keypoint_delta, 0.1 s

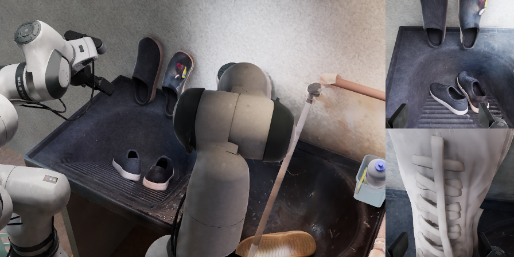R 158 978 1182, 18 84 51, 92 4 -40, 89. L -273 823 1128, 28 82 51, 88 0 -48, 89. Camera 1085, 0 65 76, 100 0 0

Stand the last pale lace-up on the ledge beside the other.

R499486492496501501504501498 L500500500496499502504499498
